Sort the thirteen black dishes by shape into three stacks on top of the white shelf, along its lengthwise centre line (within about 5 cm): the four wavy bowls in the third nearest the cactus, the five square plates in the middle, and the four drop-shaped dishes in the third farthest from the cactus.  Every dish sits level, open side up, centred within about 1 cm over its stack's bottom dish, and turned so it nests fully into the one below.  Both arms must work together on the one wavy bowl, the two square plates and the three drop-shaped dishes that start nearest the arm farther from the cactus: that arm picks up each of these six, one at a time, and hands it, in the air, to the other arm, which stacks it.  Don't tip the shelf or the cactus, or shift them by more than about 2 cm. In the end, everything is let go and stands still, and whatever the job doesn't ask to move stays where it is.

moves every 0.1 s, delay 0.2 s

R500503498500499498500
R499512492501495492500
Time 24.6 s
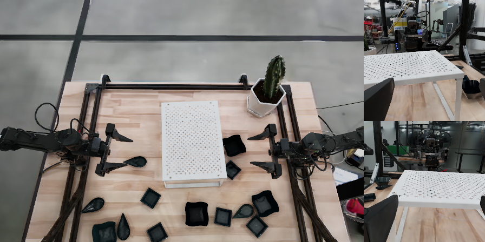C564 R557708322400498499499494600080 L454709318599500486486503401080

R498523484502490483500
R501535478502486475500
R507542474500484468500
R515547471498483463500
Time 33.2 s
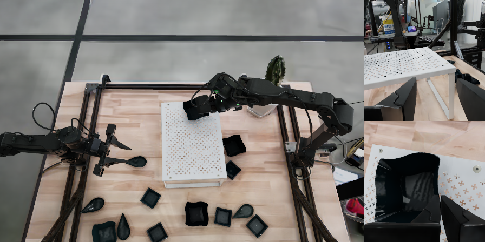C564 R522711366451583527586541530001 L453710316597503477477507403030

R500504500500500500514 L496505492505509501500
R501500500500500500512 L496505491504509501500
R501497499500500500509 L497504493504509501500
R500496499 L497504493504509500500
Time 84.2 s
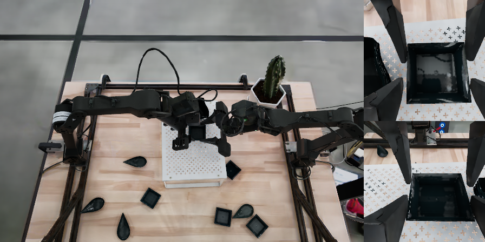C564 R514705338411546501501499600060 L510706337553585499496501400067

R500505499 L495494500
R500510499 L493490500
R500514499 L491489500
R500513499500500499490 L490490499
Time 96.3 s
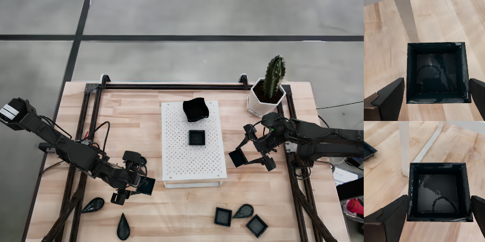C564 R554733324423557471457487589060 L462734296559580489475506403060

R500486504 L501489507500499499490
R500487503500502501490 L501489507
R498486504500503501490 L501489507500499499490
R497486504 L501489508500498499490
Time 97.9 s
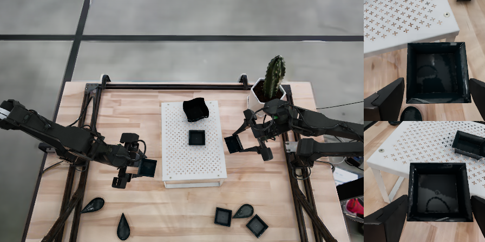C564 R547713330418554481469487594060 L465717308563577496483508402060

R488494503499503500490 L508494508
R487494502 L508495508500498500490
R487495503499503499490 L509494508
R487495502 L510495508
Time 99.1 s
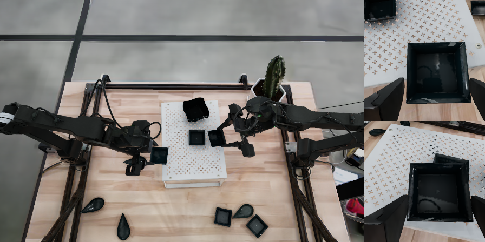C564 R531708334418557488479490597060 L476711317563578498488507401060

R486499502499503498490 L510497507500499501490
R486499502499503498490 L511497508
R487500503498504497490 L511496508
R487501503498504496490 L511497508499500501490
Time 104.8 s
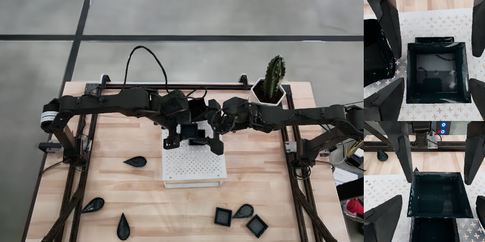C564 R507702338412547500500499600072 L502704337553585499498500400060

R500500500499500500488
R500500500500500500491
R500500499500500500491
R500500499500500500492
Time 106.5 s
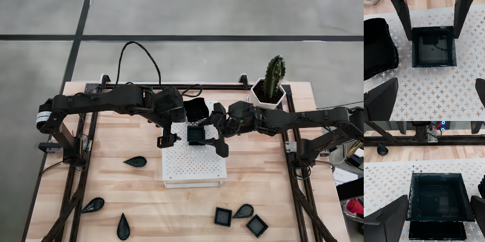C564 R513708338412547501501500600060 L497699336552585501496503400072

R501511499 L489502497503502501500
R499509500 L489502497503501501500
R499508500 L490503497503501500500
R500504500500500500514 L490504498503501500460
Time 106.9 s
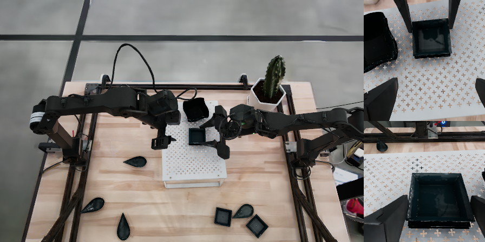C564 R514712337412547501501500600060 L493699335552585503493508401072

R501500500500500500513 L490503498503501500460
R502496500500500500509 L489506497503501501460
R503492500 L488507496503502501476
R503494500 L491504497502501500488
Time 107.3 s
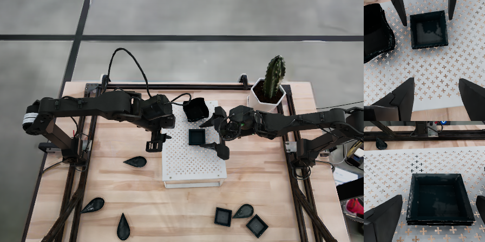C564 R515713337412547500501500600072 L489701334552585506492512401034

R504492498500498501500 L493504498502501500500
R506489497500497501500 L492505498502501500500
R506488497501496501500 L491506498
R507491494502493500500 L492505497502501500500
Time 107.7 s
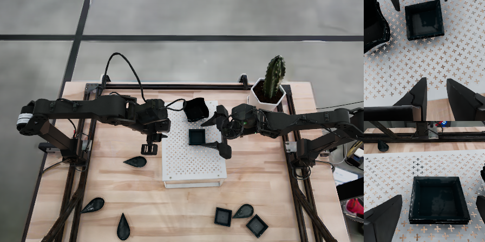C564 R516710337411546499500501600072 L485703333552585508490515402016

R508494490504490499500 L492505497503501501500
R509497488505488498500 L491506497503501501500
R509498487506488497500 L491507497502501500500
R508498487506488497500 L491507497502501500500
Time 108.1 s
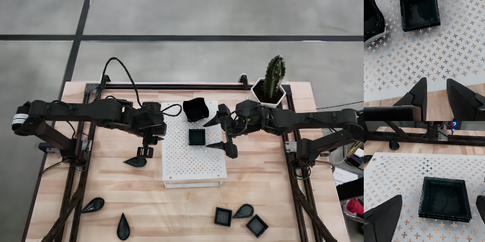C564 R519707334412547491489498599072 L482705332551585509488518402016

R508499487506488497500 L492506498
R508500487506488497500 L492506497502501500500
R509501487506488497500 L492507497502501500500
R508501487507488497500 L492506497503501500500
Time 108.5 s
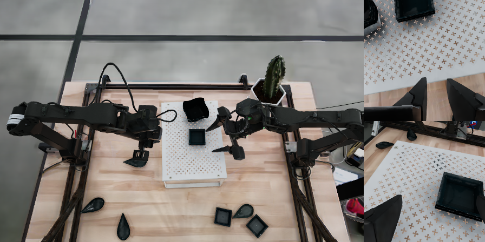C564 R522707329417552481472491596072 L479708331551585511487521403016

R508502487507488497500 L492506497502501501500
R508501487507488497500 L492507497502501501500
R508502487506488497500 L492507497502501500500
R508502487506487497500 L492507498502501500500
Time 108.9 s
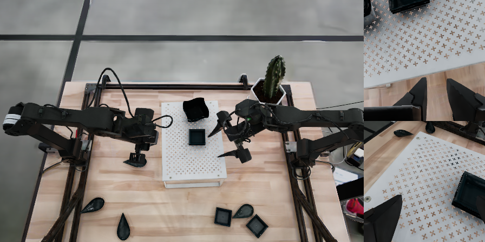C564 R526707324423557472456484589072 L475710330551585513485524404016

R508502487506487498500 L493506498502501500500
R508503487507487498500 L493507497502501500500
R507503487507488498500 L493507497502501500500
R508504487506488498500 L493508497502501500500
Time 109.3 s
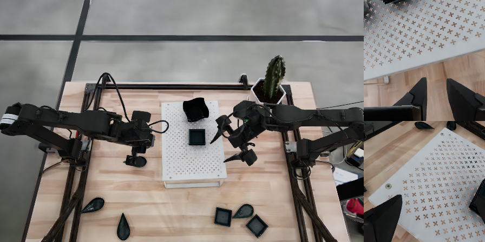C564 R529708319431563464441479578072 L472713329551585515483526405016

R508504487506487498500 L493508497502501500500
R508504488506487497500 L493507497502501500500
R508504487506487498500 L493507497502501500500
R508504487505487498500 L493508498502501500500
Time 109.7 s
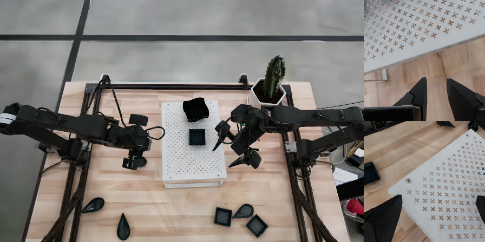C564 R532710314440568459428475564072 L469716327551584516481529406016

R507505487505487498500 L493508498502501500500
R507505487505487498500 L493508498502500500500
R508505488506487498500 L493508497502500500500
R507505488505487499500 L493508497502501501500
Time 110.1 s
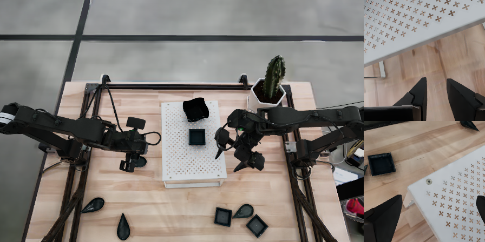C564 R535711308450573454417474548072 L467720326552584518480532407016

R507505488505487499500 L494507497502501500500
R507506488505487498500 L494508498502501500500
R508506488505486498500 L493508497
R508507488504486498500 L493508497502501500500
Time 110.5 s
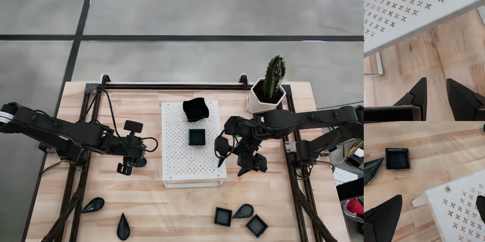C564 R538714303460577450409473531072 L464723325552583520479535409016

R507507489504487498500 L493508497
R507507489504487498500 L494508497502501500500
R507507489503487498500 L493508497
R507508489503487499500 L493508497502500500500
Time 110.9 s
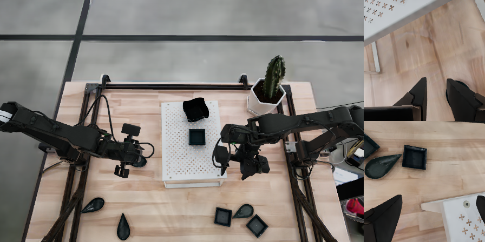C564 R542716299472581449404475512072 L461726324552583521477537410016

R507508489503487499500 L494507498502500500500
R507508489503488498500 L494508498502501500500
R506508489503488498500 L493508497502501500500
R506509490503488498500 L493508497
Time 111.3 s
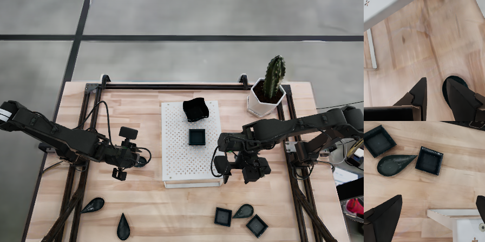C564 R545719294484584448403477493072 L459729323552582523477539411016

R506509490503488498500 L494508497502500500500
R507509490502488498500 L494508498
R506509491502489498500 L494507497502501500500
R506509491502490498500 L493507497
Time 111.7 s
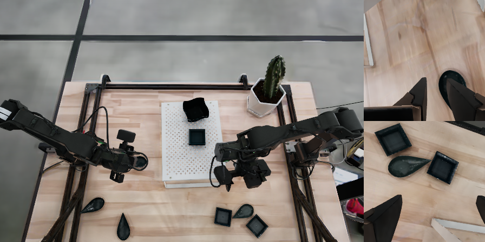C564 R547723290495586449405480476072 L456733322552582524475542413016

R506509490501490498500 L493508497501501500500
R506509490501490498500 L493508498501500500500
R506510491501490498500 L493508498502500501500
R506510491501491497500 L494507497
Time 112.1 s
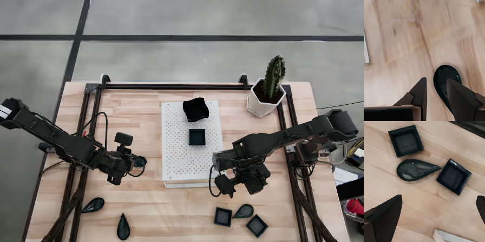C564 R550727286505587451409484463072 L453736321552581525474543414016

R506510491501491497500 L494507497501501500500
R506510491501492498500 L494506498
R506510491501492498500 L495505498501500500500
R506510490500493497500 L495505498
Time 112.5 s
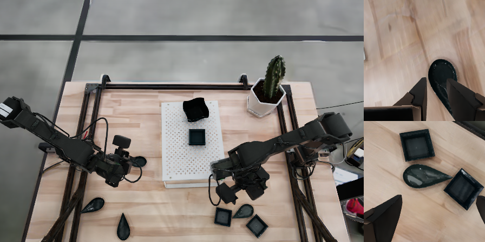C564 R553731283514587453414488451072 L451739320552581526473545415016

R506510490500493497500 L495506498501500500500
R504507493500494498500 L496505499
R504507493500495499500 L497504499501501500500
R506509492501496498500 L496503499
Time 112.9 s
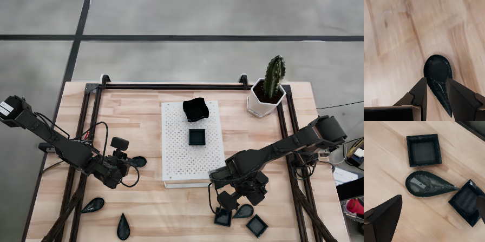C564 R555735279521587455418491443072 L449741319552581527473546415016

R507511491501495497500 L496504498
R506510491500495498500 L496504498501500500500
R505509492500496498500 L496504499
R505508493500497498500 L497503499
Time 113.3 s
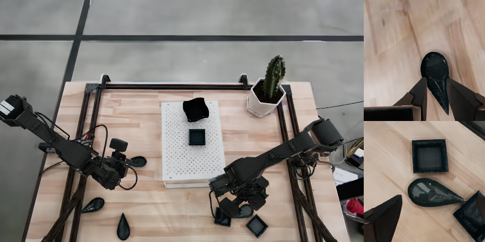C564 R558738276527586458422494438072 L447742318553580528472547416016

R503506495500498498500 L498502499
R503505495500498499500 L497503499
R503506495 L497503500501500500500
R503506494500498499500 L497503499
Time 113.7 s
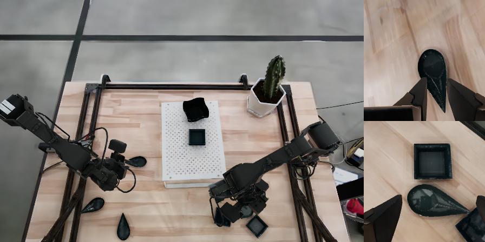C564 R559741274531586459424496435072 L446743318553580528472548417016

R504505495 L498503499
R503503497 L499502500
R502503497500499499500 L498501500
R502503496 L497502500501500500500
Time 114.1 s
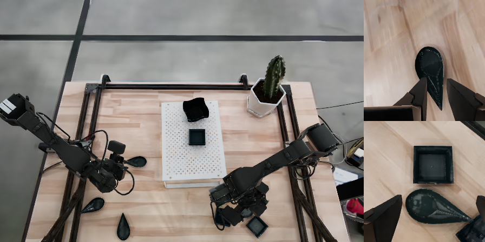C564 R561743272533585460426497433072 L445745318553580529472548417016

R502504496 L497502499
R502503496500500499500 L498502499
R502504497 L498503499
R502503497 L498503499
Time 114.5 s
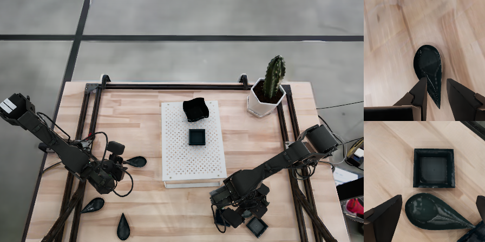C564 R561744271534585460426497433072 L444745317553580529472549417016

R502503497500499499500 L498502499
R502503497 L498502500501500500500
R503503496 L498502500
R502503496500500499500 L498501500
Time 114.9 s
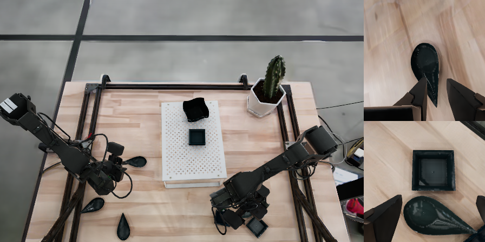C564 R562745270535585460426498432072 L443746317553580529472549418016

R502503496 L498501499
R502503497 L498501499
R501502498
hold
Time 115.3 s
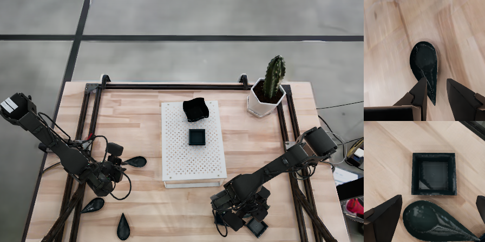C564 R563747268536585460426499432072 L443747317553579530472550418016

hold
hold
R503505498501500499500 L503505500
R504508496 L506509501
R505510495 L508510501
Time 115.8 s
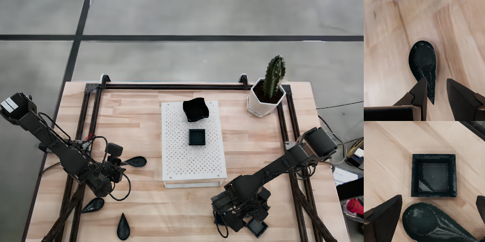C564 R563747268536585460426499432072 L443747317553579530472550418016

R505511495 L507510501
R504511496 L507510502
R505510496500501500500 L507510503500499500500
R504510495 L507510503
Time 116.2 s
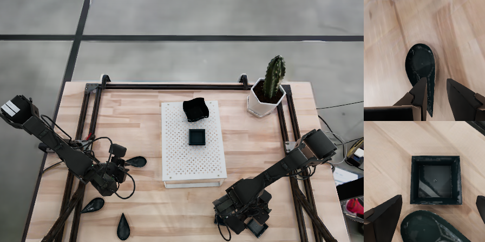C564 R565751266536585461426500432072 L445751317553579530472550418016

R504510495 L506510504
R503508495 L506508503
R503508496 L505507502
R502504498500500500479 L502504501500500500484
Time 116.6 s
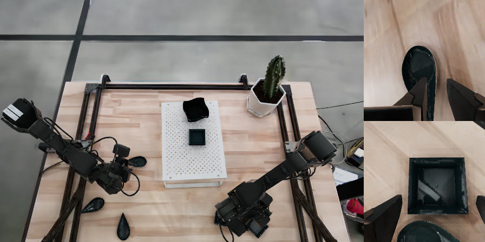C564 R567755264536585461426500433072 L448755319553579531473550418016

R501501500500500499479 L501501500500500501484
R500500500500500499487 L500500500500500501494
R500500500500500500492
R500500500500500500492
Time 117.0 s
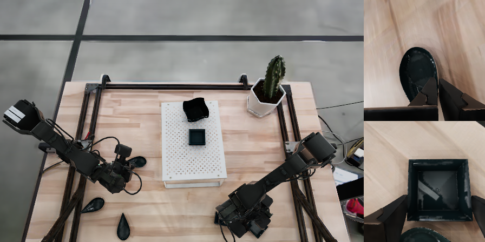C564 R567756264536585461426500433060 L449757319552580531473550418001

R500500500500500500492
R499495501 L499495500
R498490502 L498491499
R498487502 L497488498
R498486502500500501490 L497487499
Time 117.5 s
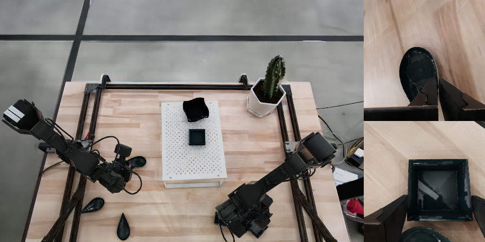C564 R567755264536585461425501433060 L448756319552580530472550418001

R498487503500500503490 L499487499501502496500
R497487504499501504490 L500487498502504492500
R497488505499503503490 L501487498502505492500
R496488505500505503490 L502487499502504493500
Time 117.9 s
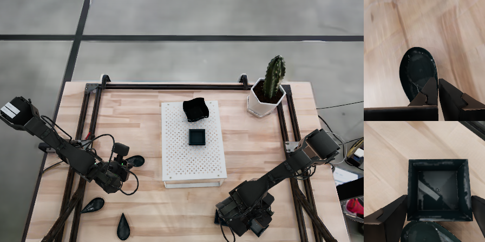C564 R567750265534585460425499434060 L448751318555578530473551418001

R496488506500506503490 L503487499502503494500
R496488506500507502490 L503487499501503495500
R496489507499507501490 L504488499501503496500
R495489506499507502490 L504488499502503496500
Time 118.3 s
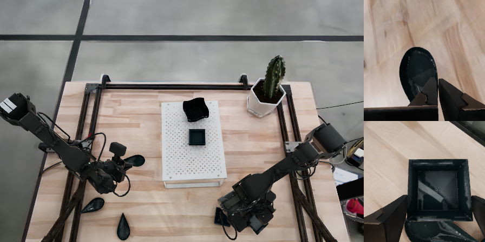C564 R565745267528586458421495439060 L449746317564571528473555421001

R496489507499507502490 L504487499501503496500
R496489506499508502490 L505486499501503497500
R495489507499508501490 L505488499501502497500
R495490507499508501490 L505488498501502497500
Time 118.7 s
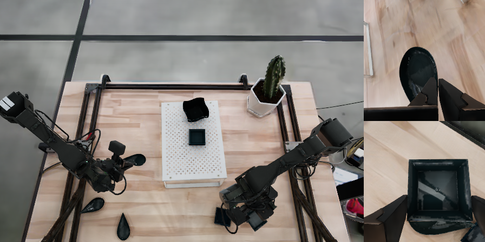C564 R563741269521586454416493447060 L450741317569567526473558423001

R497494505500505501490 L503493499
R499498502 L502496500
hold
hold
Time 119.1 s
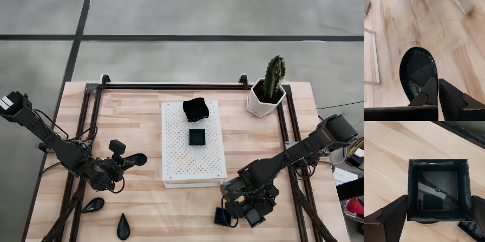C564 R561738272516586452411491455060 L452737316572565525472559424001

hold
R497496503500502500490 L501498499
R494491506500504500490 L502495499
R493489508500505500490 L503494499
R493489508499505500490 L503494499
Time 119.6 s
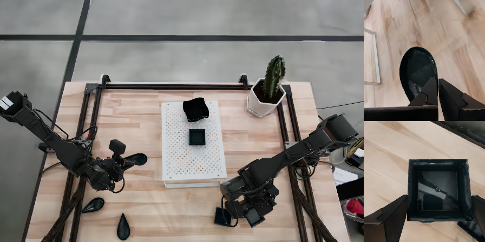C564 R561737272515586452411491456060 L452737316572565525473559424001

R493490509500505500490 L503494499
R493490508500505500490 L502495500
R493490508500505501490 L502495500
R494490509500506501490 L503494500501500499500
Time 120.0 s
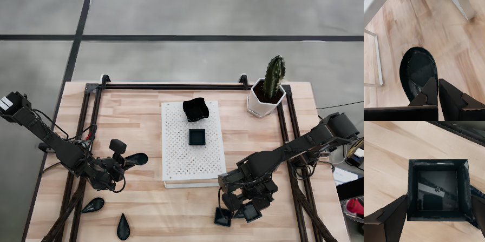C564 R558733276512586451408491462060 L453734316572565525473559424001

R494490508499506500490 L503494500
R493490508499505500490 L503495499
R493490508500505500490 L503494499
R493490508500505500490 L503495500
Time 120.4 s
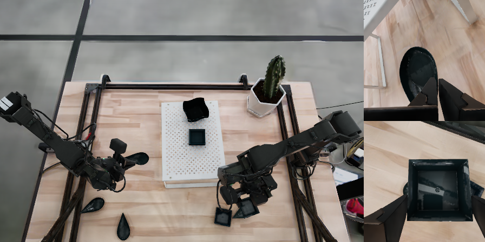C564 R555729279507586450405490470060 L454732316572564525473560425001

R493490509500506500490 L503495500
R493490509499506500490 L503495500
R493491509499506500490 L503494500
R493491509500506500490 L503495499500501500500
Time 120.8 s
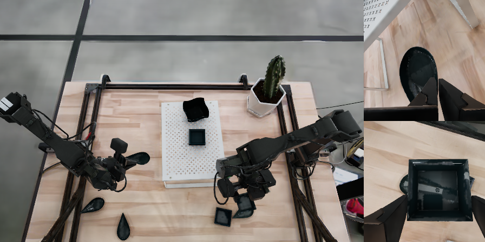C564 R552725282503586449403490477060 L456730315572564525473560425001

R493491509500507500490 L504495500
R492491509500507501490 L504495500
R493491509499507500490 L503494499
R493491509499507500490 L503494499501500499500
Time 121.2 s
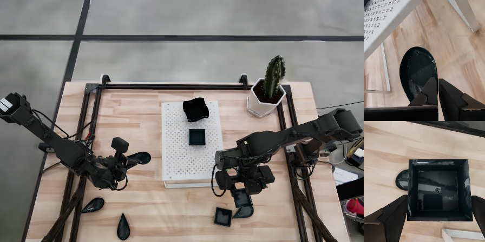C564 R549721286498586449402489486060 L457728315573564525473560425001

R493491509499507500490 L504495499
R492491509500507500490 L504495500
R492491510500507500490 L504495500
R492492510499508500490 L504495500
